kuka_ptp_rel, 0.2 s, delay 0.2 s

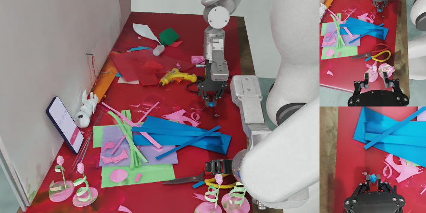R joints 41 41 -78 -122 -10 64 61, 224 -43 63, -4 23 -97, 99 17 0, 15. L joints -14 114 65 -109 -49 -32 -46, 199 339 179, 14 -69 -71, -98 -19 0, 34. Camera 273 820 661, 10 -80 -59, -99 -13 0

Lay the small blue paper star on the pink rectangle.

R: PTP_REL {A1 0.05, A2 9.88, A3 2.22, A4 -0.10, A5 2.44, A6 -12.26, A7 1.14}
R: GRIP(13.8)
L: GRIP(36.0)
